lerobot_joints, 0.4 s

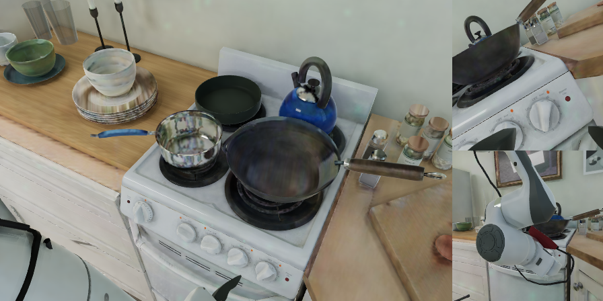R joints -7 7 -38 -155 126 122 -87, 438 -250 130, 93 2 -38, -16 -88 -44, 79. Camera 164 -352 861, 60 35 -72, 50 -87 -1
{"j1.pos": -6.8, "j2.pos": 6.8, "j3.pos": -37.8, "j4.pos": -154.6, "j5.pos": 126.2, "j6.pos": 121.9, "j7.pos": -87.2, "grip.pos": 99}

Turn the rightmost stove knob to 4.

{"j1.pos": -6.8, "j2.pos": 5.9, "j3.pos": -38.0, "j4.pos": -155.1, "j5.pos": 125.9, "j6.pos": 122.7, "j7.pos": -87.2, "grip.pos": 100}
